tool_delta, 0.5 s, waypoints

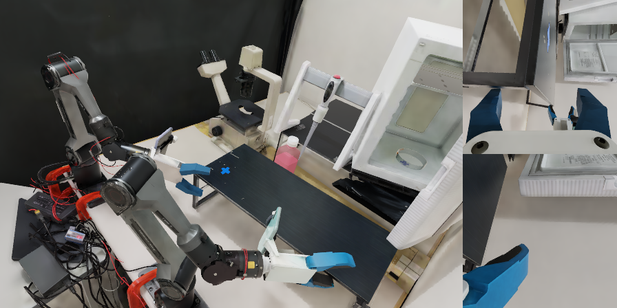R 318 597 365, 99 6 12, 6 -100 -2, 84. L -11 634 667, 98 17 -9, 17 -99 -3, 82. Camera 793, 7 61 79, 99 -12 0

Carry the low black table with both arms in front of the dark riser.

R486468495513494498500 L483499494501494500501
